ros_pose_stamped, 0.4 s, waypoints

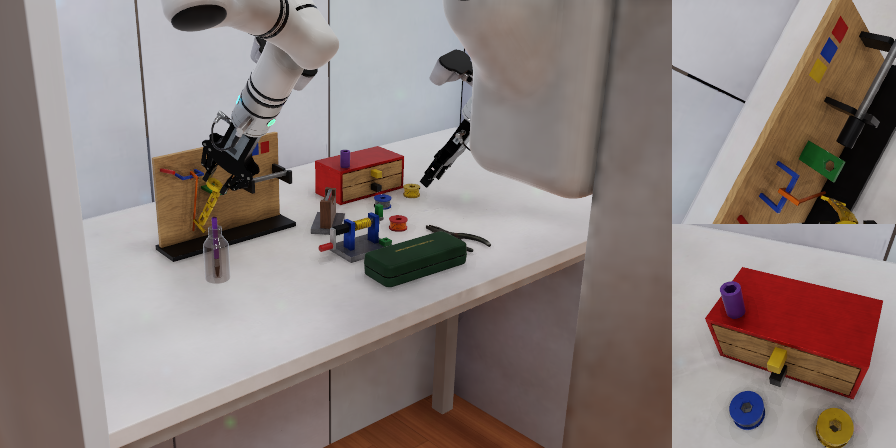R 428 -218 49, 50 18 -85, 35 -94 0, 43. L 434 232 139, 63 4 -78, -67 -47 -57, 25. Camera -631 852 578, 72 -57 -39, -62 -78 0
right_pose: {position: {x: 0.4279, y: -0.2184, z: 0.0488}, orientation: {x: -0.946, y: -0.170, z: -0.272, w: 0.049}}
right_gripper: {position: 0.0429}
left_pose: {position: {x: 0.4339, y: 0.2324, z: 0.1393}, orientation: {x: -0.812, y: 0.478, z: -0.277, w: 0.187}}
left_gripper: {position: 0.0252}

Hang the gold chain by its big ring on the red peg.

right_pose: {position: {x: 0.4277, y: -0.2184, z: 0.0486}, orientation: {x: -0.946, y: -0.171, z: -0.273, w: 0.049}}
right_gripper: {position: 0.0425}
left_pose: {position: {x: 0.4410, y: 0.2411, z: 0.1411}, orientation: {x: -0.716, y: 0.594, z: -0.279, w: 0.240}}
left_gripper: {position: 0.0000}
